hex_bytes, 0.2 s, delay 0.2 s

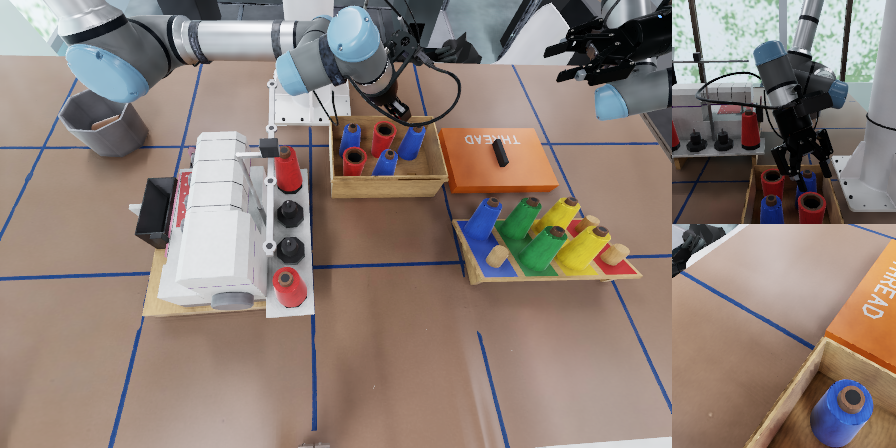R 173 527 570, 44 83 35, 62 1 -79, 70. L 451 348 520, -93 38 -4, -4 0 100, 70. Camera 705, 4 91 42, 100 -5 0

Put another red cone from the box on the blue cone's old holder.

7708008D780080080032A800800800800800800348
